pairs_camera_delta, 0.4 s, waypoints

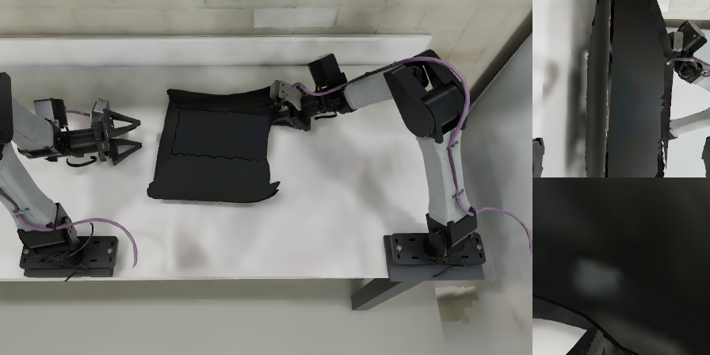R 23 -154 1086, -81 21 54, 6 -89 45, 21. L -310 -101 996, 93 -17 33, 22 -47 -86, 89. Camera 942, 2 -41 -91

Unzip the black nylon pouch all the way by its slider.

R: position x=+2 y=+0 z=+1 rotation rx=+0.9 ry=+0.4 rz=-0.6 grip=+14 | L: grip=+1
